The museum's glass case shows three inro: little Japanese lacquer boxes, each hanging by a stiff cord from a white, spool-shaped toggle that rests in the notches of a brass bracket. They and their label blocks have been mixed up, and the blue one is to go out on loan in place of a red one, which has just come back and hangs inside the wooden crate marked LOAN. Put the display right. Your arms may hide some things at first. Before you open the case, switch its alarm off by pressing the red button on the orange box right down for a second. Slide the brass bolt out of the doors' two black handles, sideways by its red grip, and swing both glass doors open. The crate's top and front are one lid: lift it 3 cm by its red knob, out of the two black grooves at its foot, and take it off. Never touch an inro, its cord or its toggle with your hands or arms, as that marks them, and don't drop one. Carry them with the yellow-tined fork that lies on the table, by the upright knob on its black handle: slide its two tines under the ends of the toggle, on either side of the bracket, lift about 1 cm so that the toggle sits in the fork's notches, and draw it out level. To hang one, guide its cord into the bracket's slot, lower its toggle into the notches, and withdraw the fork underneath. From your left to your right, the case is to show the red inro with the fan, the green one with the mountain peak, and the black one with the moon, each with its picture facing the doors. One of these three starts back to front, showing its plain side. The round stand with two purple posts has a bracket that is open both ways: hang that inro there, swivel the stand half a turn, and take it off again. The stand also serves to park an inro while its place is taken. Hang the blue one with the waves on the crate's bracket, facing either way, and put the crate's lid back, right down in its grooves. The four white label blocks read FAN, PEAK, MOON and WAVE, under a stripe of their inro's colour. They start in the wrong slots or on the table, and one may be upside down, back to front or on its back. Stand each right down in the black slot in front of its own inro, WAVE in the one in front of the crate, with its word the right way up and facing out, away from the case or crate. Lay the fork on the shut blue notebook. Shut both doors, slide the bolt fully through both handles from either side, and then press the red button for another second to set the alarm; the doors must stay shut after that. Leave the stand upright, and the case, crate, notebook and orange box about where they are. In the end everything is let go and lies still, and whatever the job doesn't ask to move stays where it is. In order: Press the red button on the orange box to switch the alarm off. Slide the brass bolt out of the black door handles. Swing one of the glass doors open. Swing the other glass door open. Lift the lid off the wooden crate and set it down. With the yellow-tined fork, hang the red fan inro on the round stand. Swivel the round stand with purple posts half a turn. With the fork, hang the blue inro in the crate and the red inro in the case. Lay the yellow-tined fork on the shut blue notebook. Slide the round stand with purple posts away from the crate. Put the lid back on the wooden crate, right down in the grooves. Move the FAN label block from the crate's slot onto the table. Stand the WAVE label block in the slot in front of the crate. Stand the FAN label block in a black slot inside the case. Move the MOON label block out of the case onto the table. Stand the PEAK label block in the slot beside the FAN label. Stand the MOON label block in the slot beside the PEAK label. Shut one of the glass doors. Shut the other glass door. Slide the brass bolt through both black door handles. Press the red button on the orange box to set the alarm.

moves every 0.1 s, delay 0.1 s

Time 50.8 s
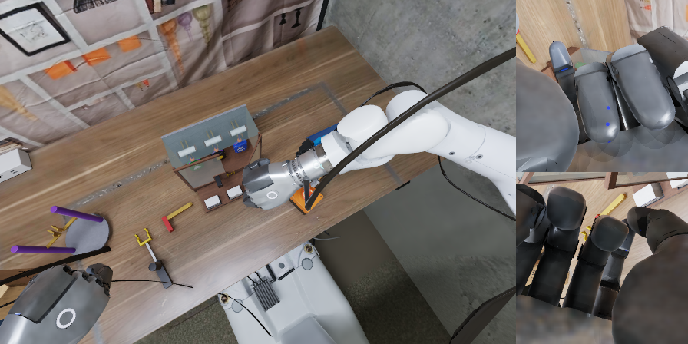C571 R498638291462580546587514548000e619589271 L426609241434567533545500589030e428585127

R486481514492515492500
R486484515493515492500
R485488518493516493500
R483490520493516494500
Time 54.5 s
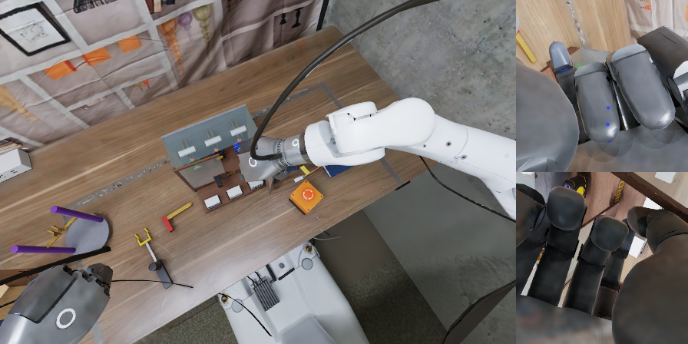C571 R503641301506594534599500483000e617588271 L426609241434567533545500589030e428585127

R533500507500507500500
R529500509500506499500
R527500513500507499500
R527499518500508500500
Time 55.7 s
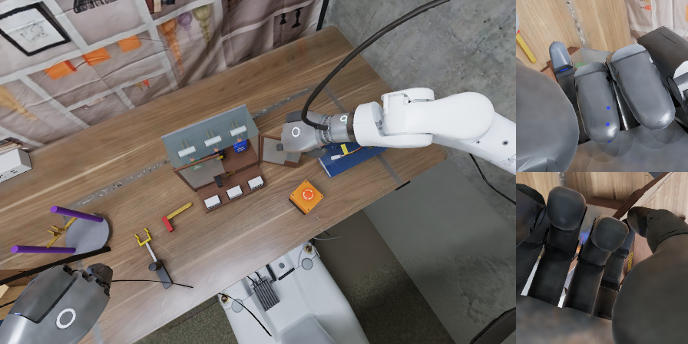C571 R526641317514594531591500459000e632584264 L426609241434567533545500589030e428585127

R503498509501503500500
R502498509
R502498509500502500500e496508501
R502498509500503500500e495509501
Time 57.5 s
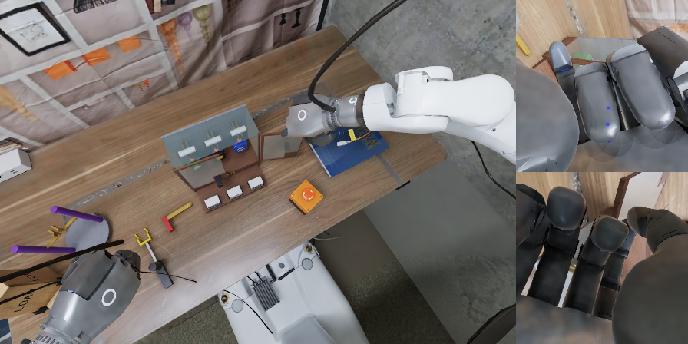C571 R529633322517593531588499452000e632584264 L433617247433563539549500587030e429591130

R504484510510500496500 L526524521503505502500e504526516
R502488506506500497500e497504501 L521517514501504501500
R503489508507500497500e496506502 L519516513501504501500
R503489510509499496500 L519518518502505503500
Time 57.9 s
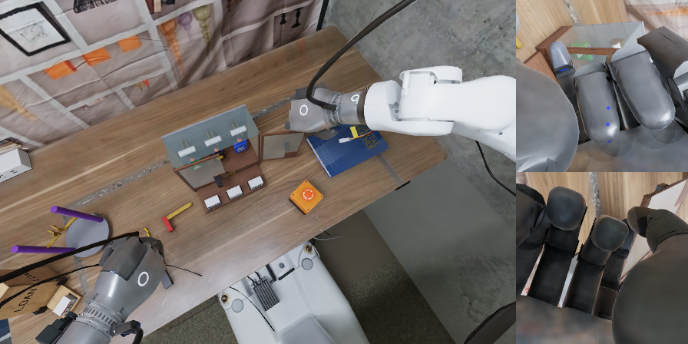C571 R531628326523588541587500451000e631584265 L440624254432559544554499584030e430598135

R505489512510500494500 L526524521502506502500
R502492507506500496500 L520517513501504501500
R501491507507499497500 L520517513502504501500
R504490510509499495500 L519518518503504503500
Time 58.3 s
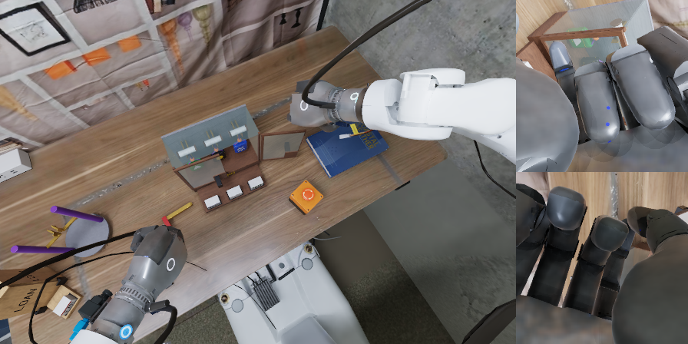C571 R532625330528581551587500451000e630584266 L446631261433555549558499581030e432604139

R505489511510499494500 L527524520502505502500
R502493507507500496500 L520516513501504501500
R502493506507500496500 L520517513501504500500
R503491509509499495500 L519519518503504502500
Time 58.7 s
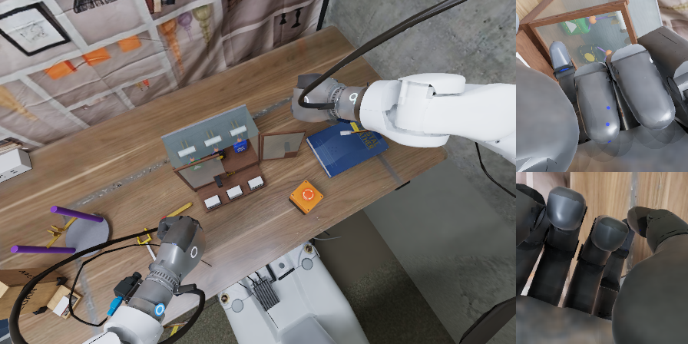C571 R535621335534573560587500451000e629584266 L453638267433551554562499578030e434611144

R504488512510499494500 L526525520502506502500
R502493507506500496500 L519518512500504501500
R499498501 L518517512501503501500
R499500498 L518519518503504503500
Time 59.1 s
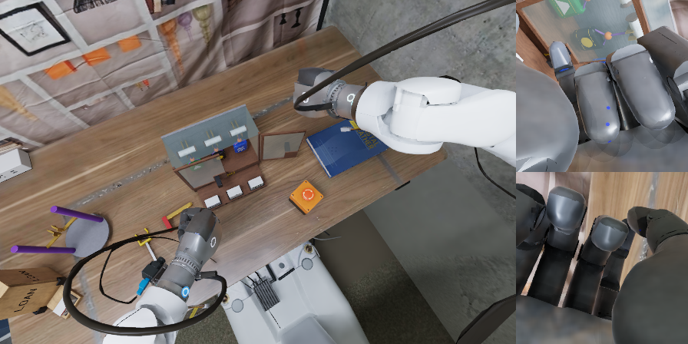C571 R536617339538564567587500451000e628584267 L460645274434547559566499575030e438616148

R499500499 L526526519502506502500
L519519512500504500500
L517518512500503501500
L517520518502504503500
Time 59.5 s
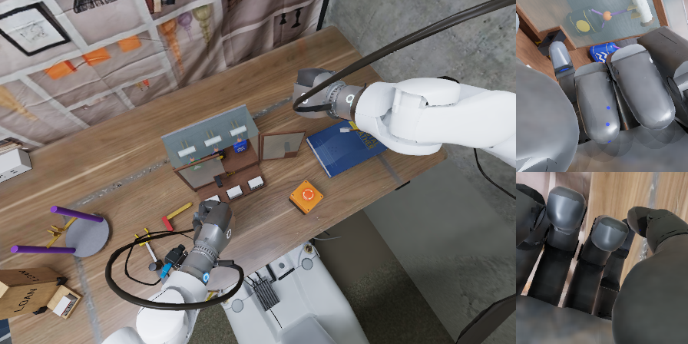C571 R536617339538564567587500451000e628584267 L466652280436543564570499571030e441620152

L524524518502505502500
L519520511501504501500
L515516510501503501500
L511513511
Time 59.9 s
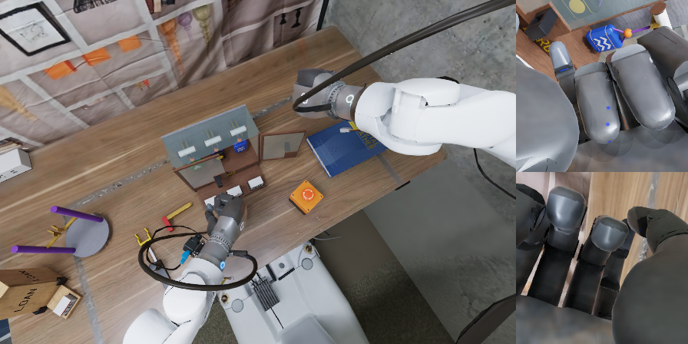C571 R536618339538564567587500451000e628584267 L473659287438538569574499567030e444623156

L512513510501502501500
L509511508
L507510505500502501500
L506507505
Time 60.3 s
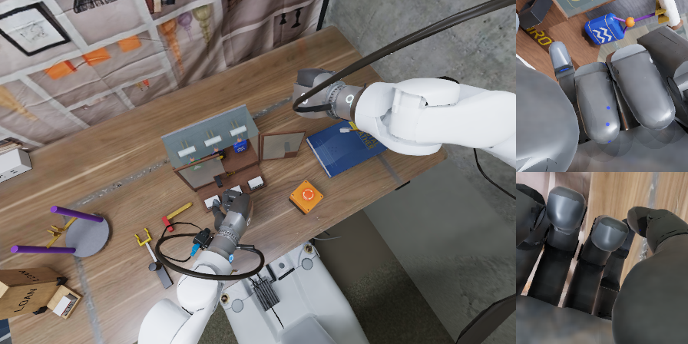C571 R536618339538564567587500451000e628584267 L477663290439536571576500565030e446624159

L504505505
L504505505501501501500
L504505505
L505507504
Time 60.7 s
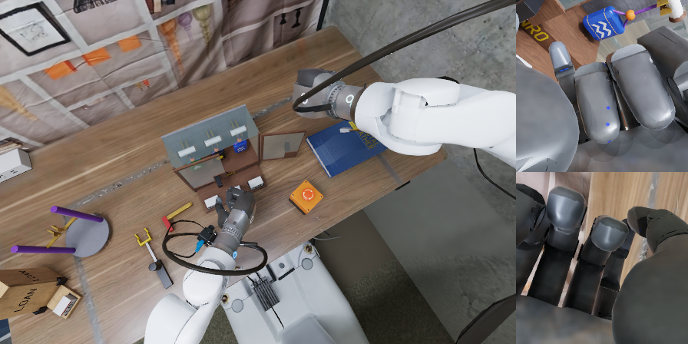C571 R536618339538564567587500451000e628584267 L479664292440535572576500564030e447625161

L503504503
L501502501
hold
hold
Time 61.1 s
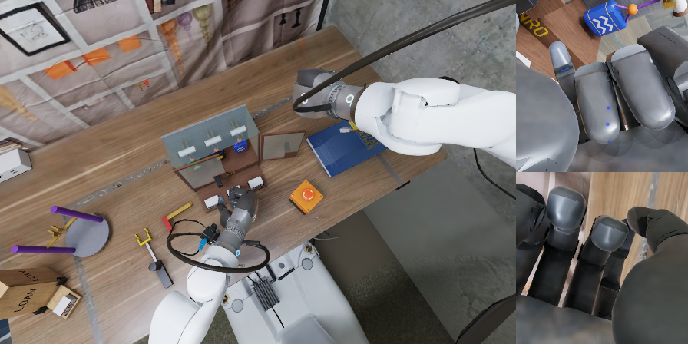C571 R536618339538564567587500451000e628584267 L480666293440535572577500564030e447625162

hold
L493507508
L488513514
L488513511
L490510509
L492508510
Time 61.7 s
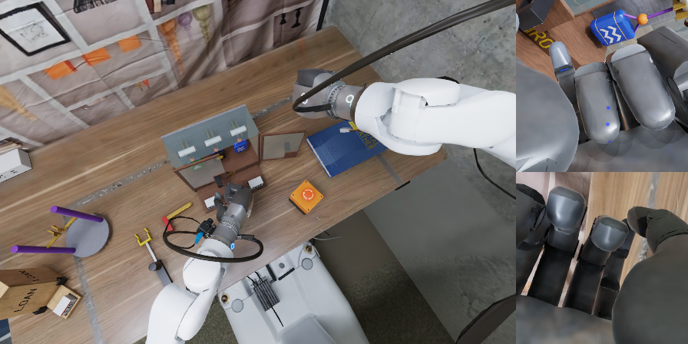C571 R536618339538564567587500451000e628584267 L476669297440535572577500564030e447625164

L492506510
L493505508
L494504506
L494503505
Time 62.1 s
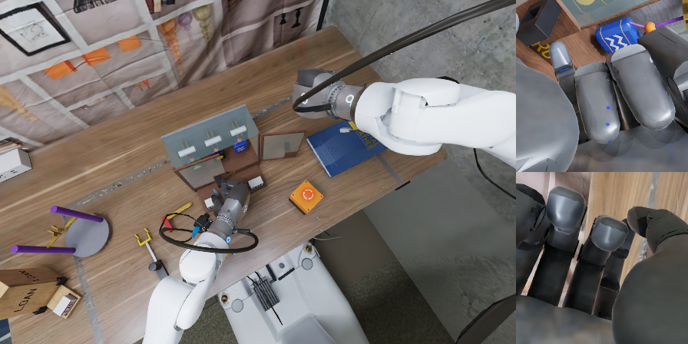C571 R536618339538564567587500451000e628584267 L474672300440535572577500564030e448625166

L495503506
L497502504
L498502502500501500492
L500503501500501500492
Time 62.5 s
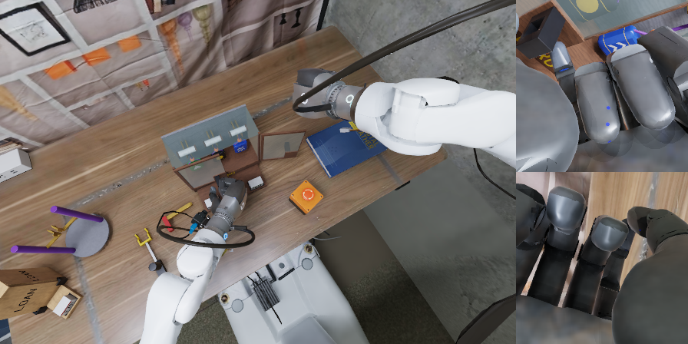C571 R536618339538564567587500451000e628584267 L472672302440535572577500564029e448624168

L499504501500500500489
L499505500500500500493
L500503500500500500491
L500502499500500500495
